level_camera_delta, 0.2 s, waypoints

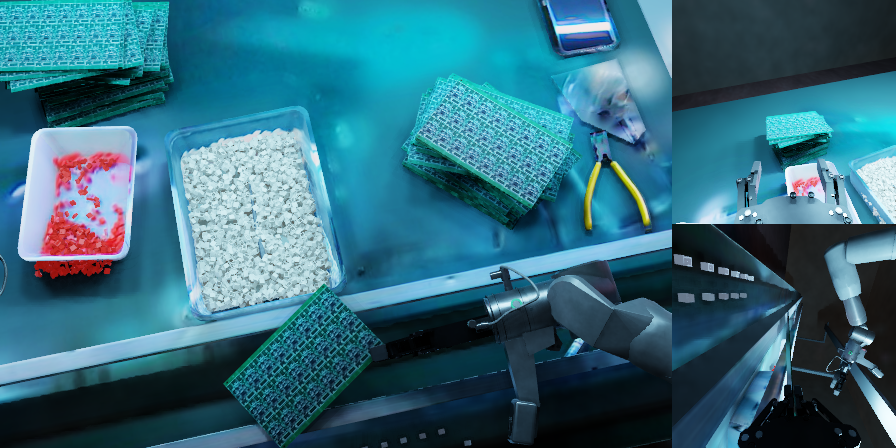R 50 886 165, -96 17 -22, -14 -98 -15, 2. L -411 697 339, 6 24 97, 100 3 -7, 70. Camera 982, 0 94 35, 100 0 0

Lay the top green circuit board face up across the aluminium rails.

R500501500500499500515
